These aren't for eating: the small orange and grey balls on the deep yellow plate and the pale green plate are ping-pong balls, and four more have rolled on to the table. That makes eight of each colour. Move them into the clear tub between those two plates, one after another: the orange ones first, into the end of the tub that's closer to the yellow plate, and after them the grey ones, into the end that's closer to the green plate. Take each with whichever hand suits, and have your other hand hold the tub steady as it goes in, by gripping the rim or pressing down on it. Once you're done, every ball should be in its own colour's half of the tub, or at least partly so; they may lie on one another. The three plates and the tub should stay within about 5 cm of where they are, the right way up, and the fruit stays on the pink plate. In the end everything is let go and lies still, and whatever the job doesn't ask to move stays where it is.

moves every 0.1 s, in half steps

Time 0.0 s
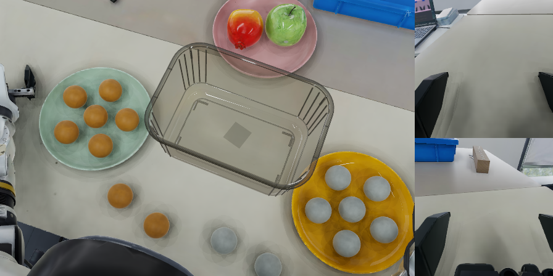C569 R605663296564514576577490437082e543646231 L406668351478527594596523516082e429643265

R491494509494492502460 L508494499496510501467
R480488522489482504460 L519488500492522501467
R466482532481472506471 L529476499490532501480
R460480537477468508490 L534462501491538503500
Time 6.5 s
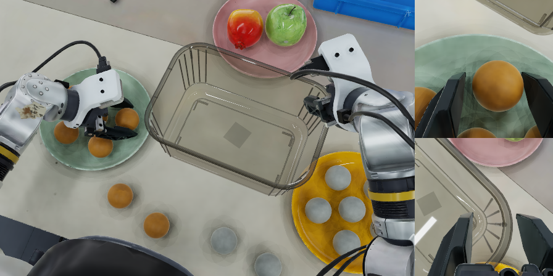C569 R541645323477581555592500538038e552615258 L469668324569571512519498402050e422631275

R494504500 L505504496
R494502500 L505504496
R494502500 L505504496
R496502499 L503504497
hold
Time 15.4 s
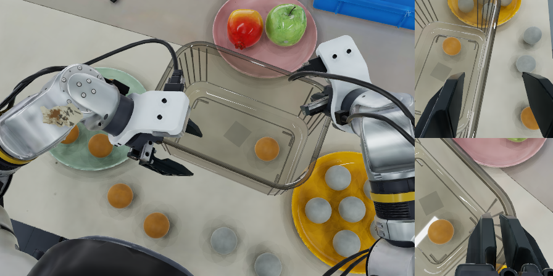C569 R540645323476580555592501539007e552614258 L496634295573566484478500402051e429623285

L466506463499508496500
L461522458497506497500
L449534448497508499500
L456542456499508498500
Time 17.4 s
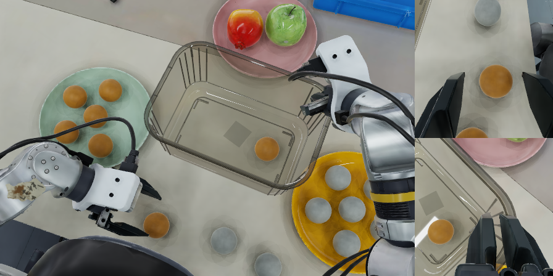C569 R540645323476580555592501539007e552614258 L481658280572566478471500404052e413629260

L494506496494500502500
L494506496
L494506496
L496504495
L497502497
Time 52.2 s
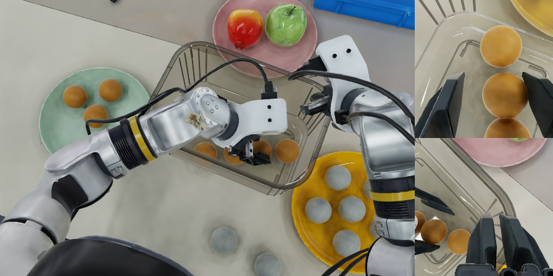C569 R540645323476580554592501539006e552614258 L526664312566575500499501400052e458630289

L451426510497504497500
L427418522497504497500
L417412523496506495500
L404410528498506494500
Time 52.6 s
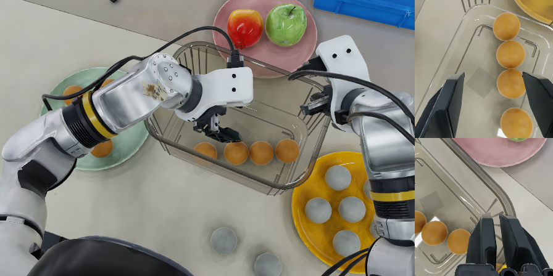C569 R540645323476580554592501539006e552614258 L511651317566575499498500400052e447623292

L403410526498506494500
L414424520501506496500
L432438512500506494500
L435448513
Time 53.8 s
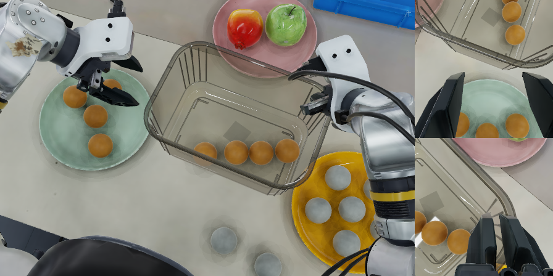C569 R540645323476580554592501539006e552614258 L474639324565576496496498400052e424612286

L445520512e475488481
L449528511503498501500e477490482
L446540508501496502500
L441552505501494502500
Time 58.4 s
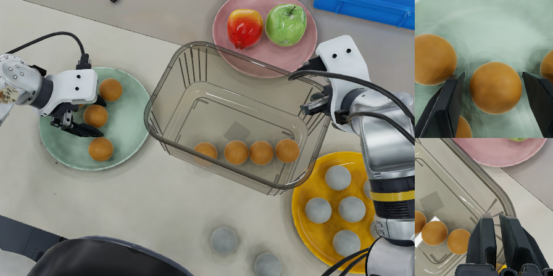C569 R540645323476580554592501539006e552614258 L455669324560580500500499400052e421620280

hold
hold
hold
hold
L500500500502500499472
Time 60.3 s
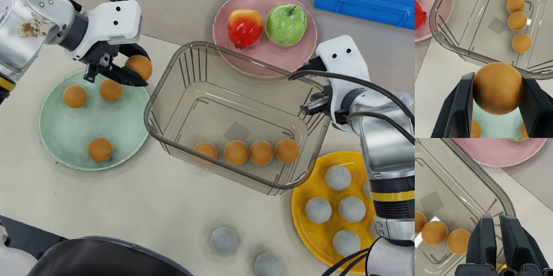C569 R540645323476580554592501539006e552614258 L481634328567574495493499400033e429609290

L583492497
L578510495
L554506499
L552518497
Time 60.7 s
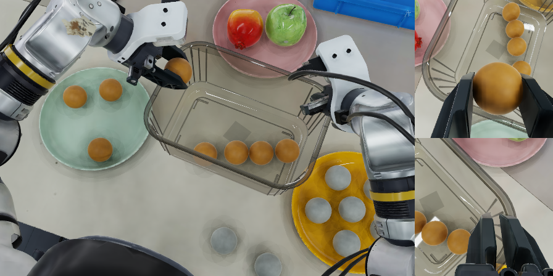C569 R540645323476580554592501539006e552614258 L494635327567574494494497400033e437610294

L554532499
L570542494
L547530501
L544536498502496499490
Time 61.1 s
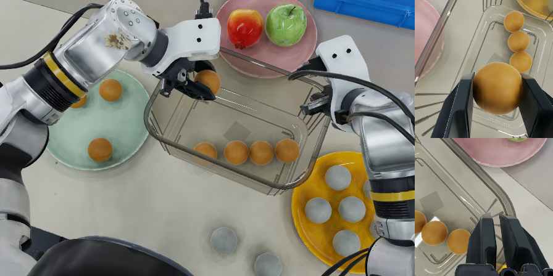C569 R540645323476580554592501539006e552614258 L504642326567574494494497400033e444613295

L547546497
L558554491502496499490
L543538496
L544540492
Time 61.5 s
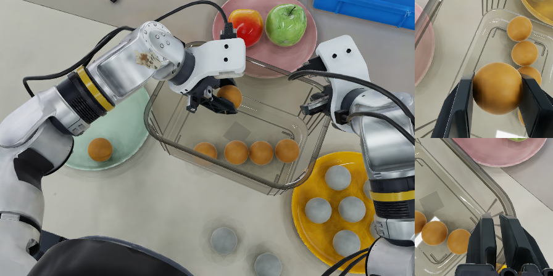C569 R540645323476580554592501539006e552614258 L512650324567574496497497400033e450618294

L547546489505498503490
L556556484
L539542491
L530540494504498501490
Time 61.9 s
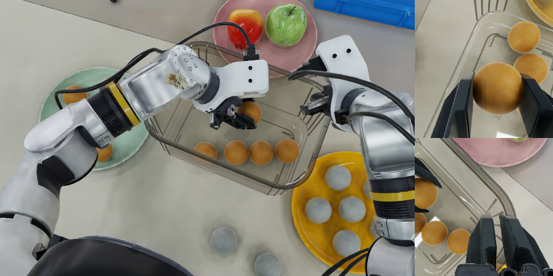C569 R540645323476580554592501539006e552614258 L520659321567575497498498400033e456622293

L523542494
L520532491
L521526493
L523522492
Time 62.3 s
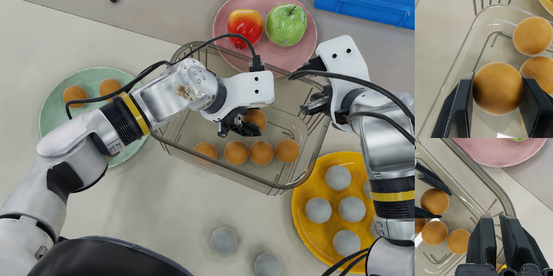C569 R540645323476580554592501539006e552614258 L523664320567575498499498400033e459625292

L524524490
L518522492503500501490
L518516492
L518508492
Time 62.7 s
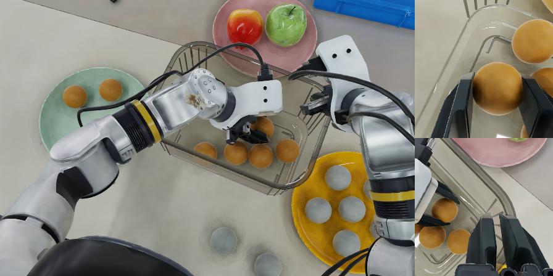C569 R540645323476580554592501539006e552614258 L526668319566575498499498400033e462626290

L518506492
L520502491
L520504489504502501490
L514504491
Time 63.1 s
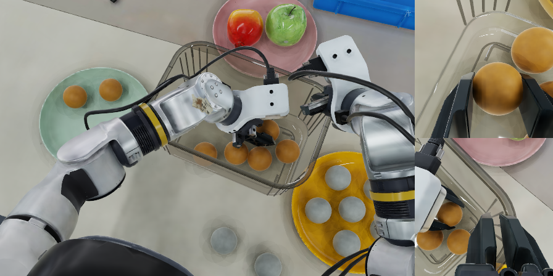C569 R540646323476581554592501538007e552614258 L529669318567574500500499400033e464626290

L510502492
L508502491
L506502492
L506500494
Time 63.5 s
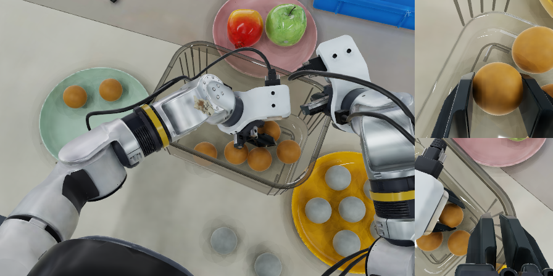C569 R540645323476580554592501538007e552614258 L529669318567575500500500400033e464626290

L506500494
L504500494
L505498496
L503496497
L503498497
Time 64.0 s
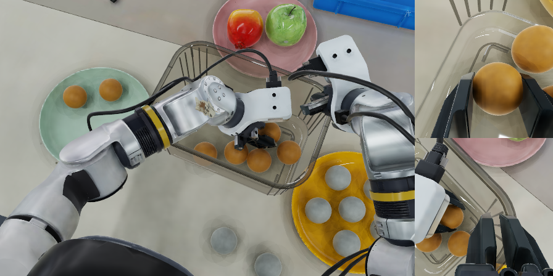C569 R540645323476580554592501538007e552614258 L529669318566575500499501400033e464626289

L503498497
hold
hold
L502498499499500498519
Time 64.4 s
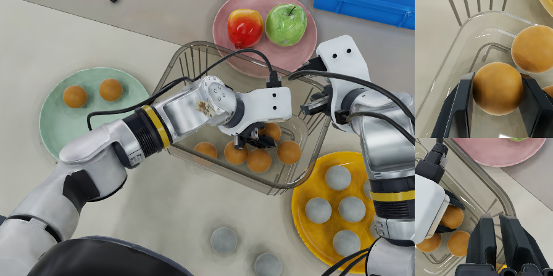C569 R540645323476580554592501538007e552614258 L529669318566575500499501400036e464626289

L502498499499500498519
L502498499499500498513
L503498497
L503498497
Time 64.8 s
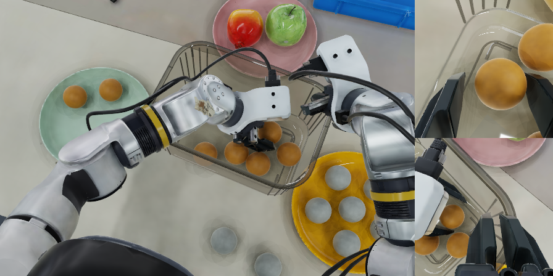C569 R540645323476580554592501538006e552614258 L529669319566575501500501400051e464626290

L503498497
L503498497
L492474496
L480450498
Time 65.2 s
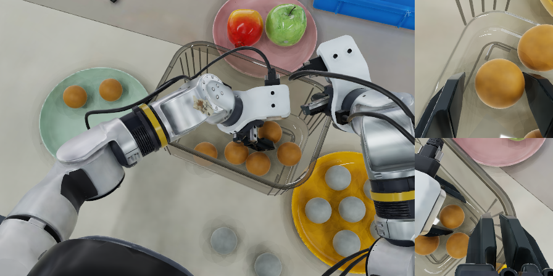C569 R540645323476580554592501538006e552614258 L529667318567574500499501400051e463626290

L466432501499498498500
L447434518499490503500
L425428534501482502500
L413422537500478500500
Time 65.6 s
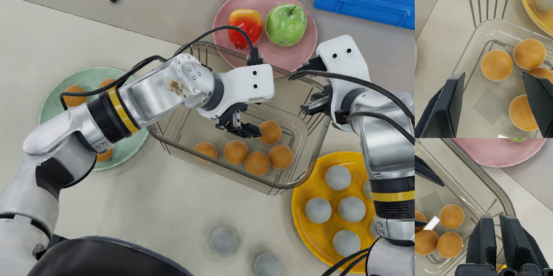C569 R540645323476580555592501539006e552614258 L520654320568573503503501400051e453622293

L409414537503476497500
L402420535501472497500
L410436532502472499500
L417448530502474499500
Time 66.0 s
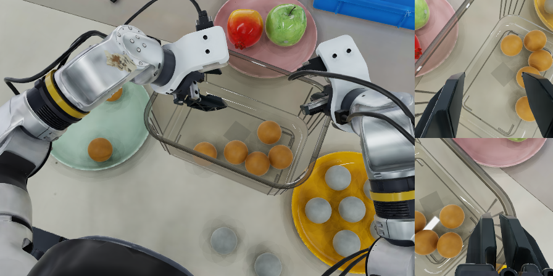C569 R540645323476580555592501539006e552614258 L505641326568572513516503401051e441618293

L420456531502474499500
L441472526500480500500
L441480524500478500500
L427486528500474500500
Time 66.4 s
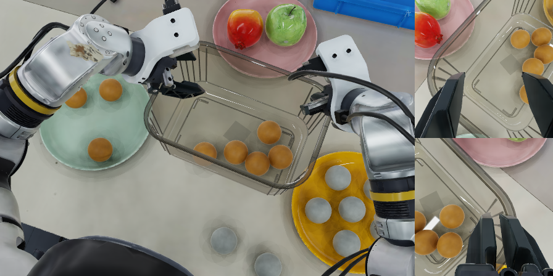C569 R540645323476580554592501539006e552614258 L495636328568571520526503403051e435616292

L408482535501466502500
L435484528503476501500
L434498524501474502500
L421510528501468502500
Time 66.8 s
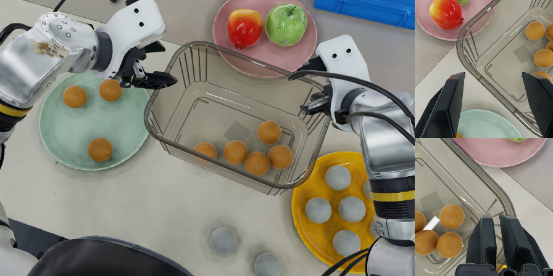C569 R540645323476580554592501539006e552614258 L485635331565570529538503407051e429616289

L413512531501464502500
L417520530503462503500
L420534525501460504500
L427534522502464506500
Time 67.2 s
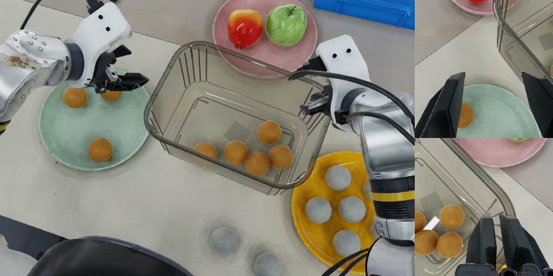C569 R540645323476580554592501539006e552614258 L473640334558571540554502416051e424620283

L433538520504464505500
L436548517502464506500
L439550512500464506500
L454526513503476508500
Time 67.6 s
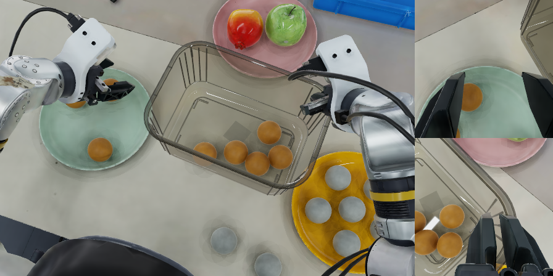C569 R540645323476580554592501539006e552614258 L466649335551571548567502426051e422626279

L459524509503480508500
L458528508501480508500
L457530510501478508500
L461524509501482510500
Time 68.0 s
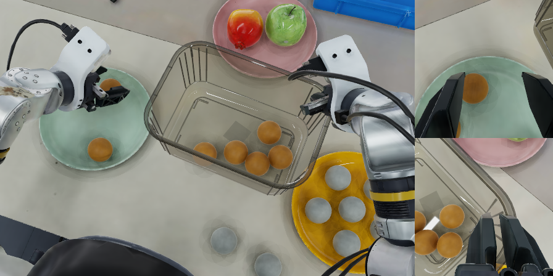C569 R540645323476580554592501539006e552614258 L463653335547572552573502432051e422629276

L465522508501484510500e490500489
L466520507501486508500
L472520503500488506500
L469522502498488507500
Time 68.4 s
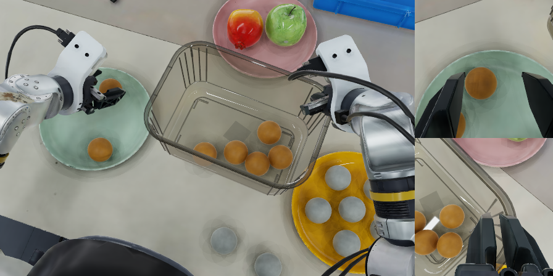C569 R540645323476580554592501539006e552614258 L461656336543572555577504436051e421630275

L471522501498488507500
L472516503500488506500
L474510504500490506500
L476506504501492508500
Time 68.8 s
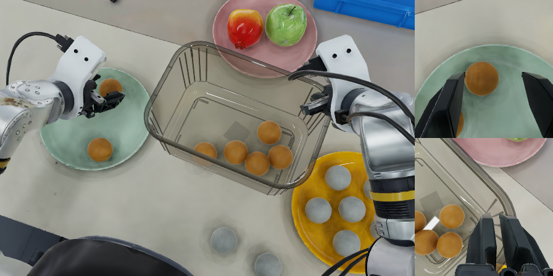C569 R540645323476580554592501539006e552614258 L460658336541572556579503438051e421631274

L478504503499494509500
L478504503498496507500
L478506503498496507500
L484504503499496504500
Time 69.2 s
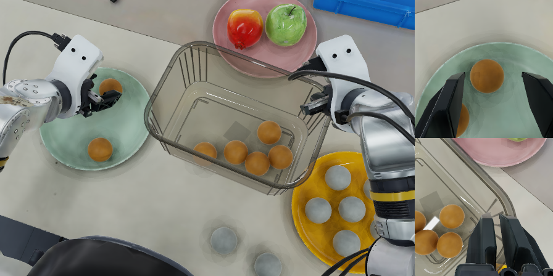C569 R540645323476580554592501539006e552614258 L458658336539573557579504439051e421631274

L490504501
L492504501
L494502500
hold
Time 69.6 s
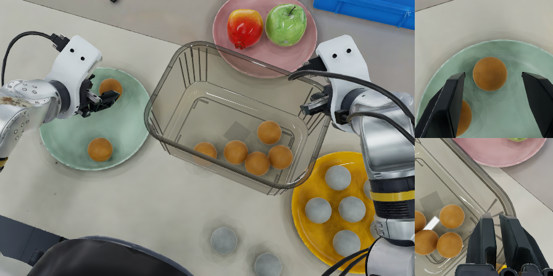C569 R540645323476580554592501539006e552614258 L457658336538573557580505440051e421631273

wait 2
L502516506
L506530511
L511538513497500499500
L512534511
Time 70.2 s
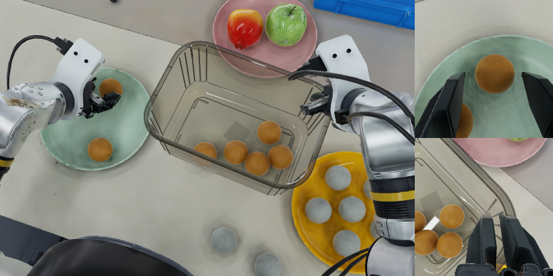C569 R540645323476580554592501539006e552614258 L457663338537574556581505441051e422632274

L512524511
L511518509
L513514508
L513512508501502496500
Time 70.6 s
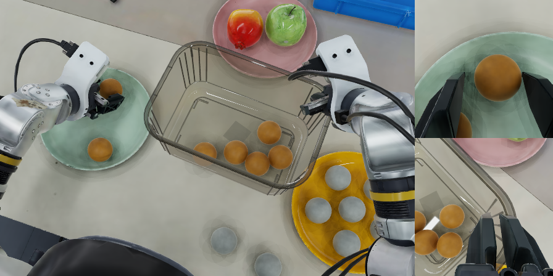C569 R540645323476580554592501539006e552614258 L458667339537574556581505441051e423633274

L513512506
L513512506
L510506505
L509502503
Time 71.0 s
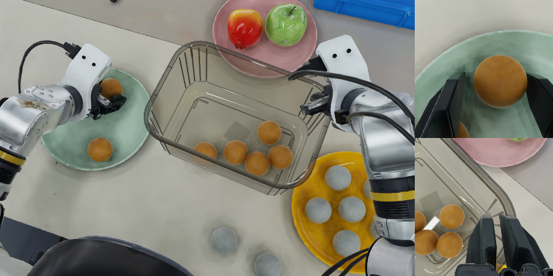C569 R540645323476580554592501539006e552614258 L458669340537574556581504441051e424634274

L509496503
L509496501
L511496501
L511496501
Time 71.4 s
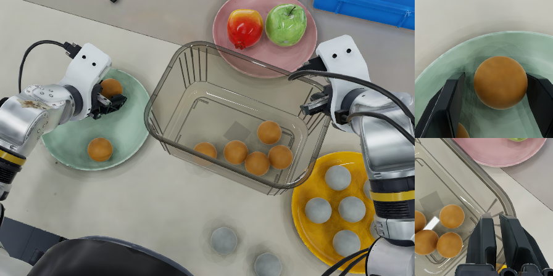C569 R540645323476580554592501539006e552614258 L458669340538574556581504441051e424634274

L509496501
L506498500
hold
hold
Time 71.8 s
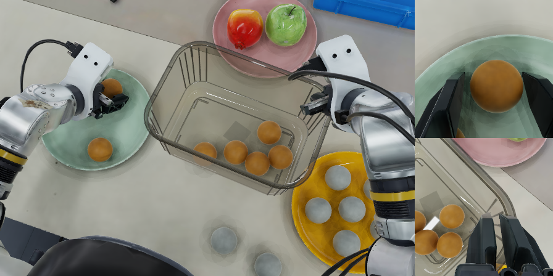C569 R540645323476580554592501539006e552614258 L459669340538573556580503441051e425634274

hold
hold
L500500500500500500473
L500500500500500500473
L500500500500500500484
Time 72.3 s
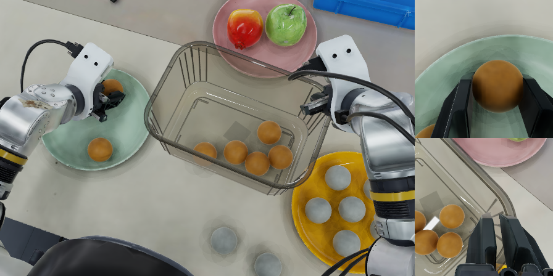C569 R540645323476580554592501539006e552614258 L459669340538573556580503441033e425633275

L500500500500500500491
L500500500500500500491
L500500500500500500491
L506466506500510500490
L515434514499520498490
L532404508499530498490
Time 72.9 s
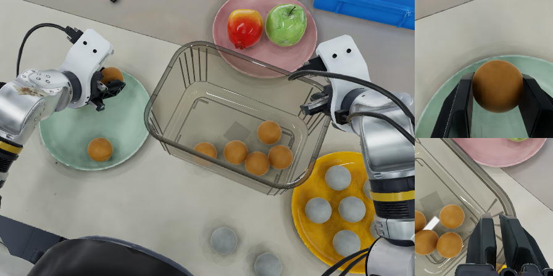C569 R540645323476580554592501539006e552614258 L461660343543572555575505434033e424629278

L549398496496536495490
L563398481495540497490
L571400474495540497490
L583420464494542500490
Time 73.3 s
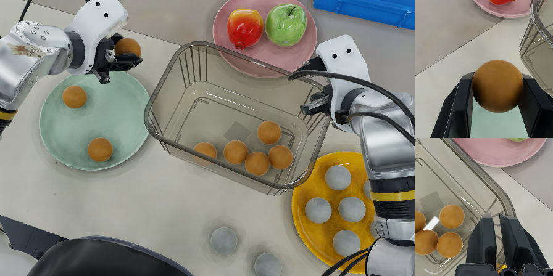C569 R540645323476580554592501539006e552614258 L474639341557570543557504418033e427618286

L593434456492544501490
L587474456492538501490
L576502462492530503490
L569518466493526504490
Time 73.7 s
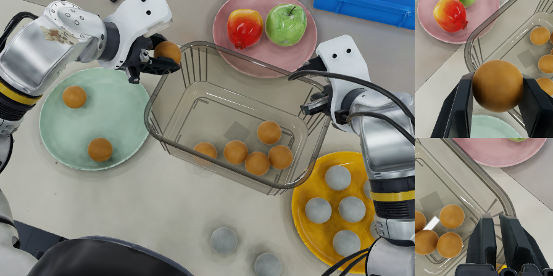C569 R540645323476580554592501539006e552614258 L490634334566571525535501406033e433614291

L547506482499518503490
L541520484499516503490
L547534482499516503490
L561542475499522503490
